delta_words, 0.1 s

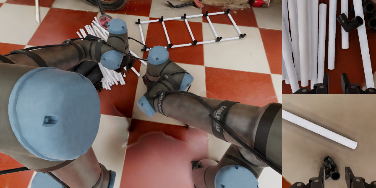R 58 723 345, 0 100 -1, 64 -1 -77, 35. L -94 701 463, 0 100 1, 89 0 45, 23. Camera 760, 0 91 41, 100 0 0

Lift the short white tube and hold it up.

R right 2 up 37 away 6 tipaway 1 ccw 4 tipleft 2 open 5 L left 5 down 27 away 6 tipaway 0 open 1
